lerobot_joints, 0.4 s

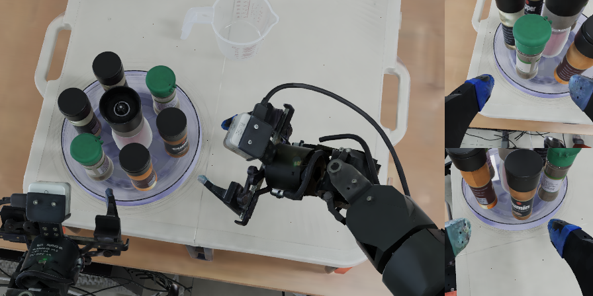R joints 36 33 -70 66 29 35 6, 294 6 117, 20 84 -50, 97 -24 -1, 73. L joints 38 -18 10 106 -18 18 3, 215 173 115, 85 5 -53, 5 -100 0, 75. Camera 58 -42 911, 29 5 -96, 16 -99 0
{"right_j1.pos": 36.4, "right_j2.pos": 32.8, "right_j3.pos": -70.3, "right_j4.pos": 66.5, "right_j5.pos": 28.9, "right_j6.pos": 34.5, "right_j7.pos": 6.2, "right_grip.pos": 79, "left_j1.pos": 37.8, "left_j2.pos": -18.0, "left_j3.pos": 10.0, "left_j4.pos": 105.6, "left_j5.pos": -17.8, "left_j6.pos": 18.0, "left_j7.pos": 3.0, "left_grip.pos": 80}

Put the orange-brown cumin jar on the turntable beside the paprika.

{"right_j1.pos": 33.2, "right_j2.pos": 40.7, "right_j3.pos": -69.4, "right_j4.pos": 75.1, "right_j5.pos": 29.7, "right_j6.pos": 32.8, "right_j7.pos": 6.4, "right_grip.pos": 81, "left_j1.pos": 37.8, "left_j2.pos": -18.0, "left_j3.pos": 10.0, "left_j4.pos": 105.6, "left_j5.pos": -17.8, "left_j6.pos": 18.0, "left_j7.pos": 3.0, "left_grip.pos": 80}
